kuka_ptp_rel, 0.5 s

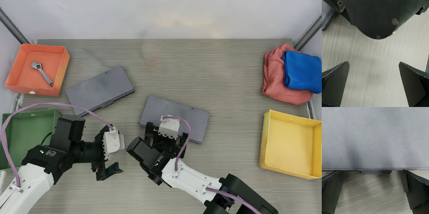R joints 53 121 72 -14 53 56, 353 -30 21, 79 -26 -55, -29 -96 4, 92. L joints -16 81 51 -34 44 48, 261 130 118, 11 -76 -63, -97 -24 11, 86. Camera 135 -7 863, 37 1 -93, 1 -100 0

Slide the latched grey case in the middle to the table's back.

R: PTP_REL {A1 -9.35, A2 8.78, A3 14.22, A4 0.49, A5 -3.42, A6 -7.16}
R: GRIP(92.8)
L: PTP_REL {A1 -0.01, A2 0.15, A3 0.22, A4 -0.16, A5 0.32, A6 -0.07}
L: GRIP(86.1)
